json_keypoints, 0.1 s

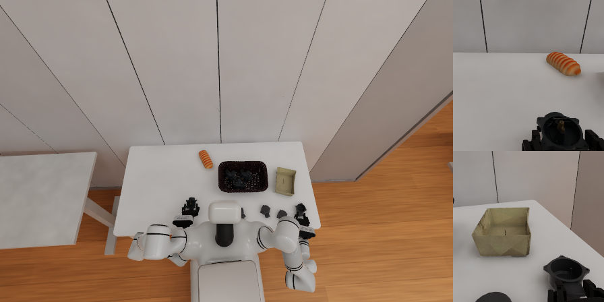R 200 -458 30, 88 -24 -42, -26 -97 0, 32. L 272 177 64, 88 -2 -47, -2 -100 1, 62. Camera -190 -2 1444, 51 -3 -86, -5 -100 0
{"right": {"points": [94.6, -429.8, 80.8, 206.4, -433.1, 30.1, 192.8, -483.4, 30.3]}, "left": {"points": [165.8, 179.8, 120.2, 270.7, 136.4, 63.8, 272.4, 218.0, 63.3]}}

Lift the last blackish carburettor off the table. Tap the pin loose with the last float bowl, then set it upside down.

{"right": {"points": [95.3, -429.3, 81.3, 207.3, -432.3, 31.0, 193.8, -482.8, 31.0]}, "left": {"points": [171.8, 179.1, 116.4, 276.5, 135.4, 59.9, 278.4, 217.3, 59.4]}}
